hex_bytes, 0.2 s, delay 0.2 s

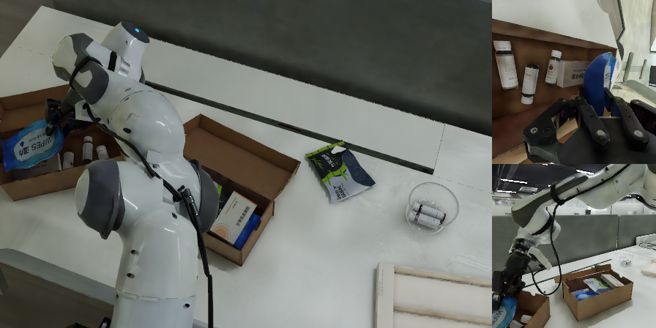R -453 1119 742, -65 71 -27, -66 -70 -26, 29. Camera 1253, 0 86 50, 100 0 0

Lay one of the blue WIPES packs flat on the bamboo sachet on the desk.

7FB8037F1800800800FFF
